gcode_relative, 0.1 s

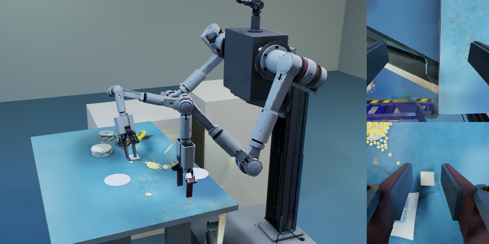R 540 -152 37, -8 38 -92, 98 21 1, 30. L 478 408 127, 2 0 -100, 3 -100 0, 78. Camera 945 1676 883, -32 -88 -34, -94 34 0

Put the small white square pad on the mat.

T1 G91 G1 X0.7 Y0.2 Z-1.4 A0.0 B0.0 C0.0 S30.3
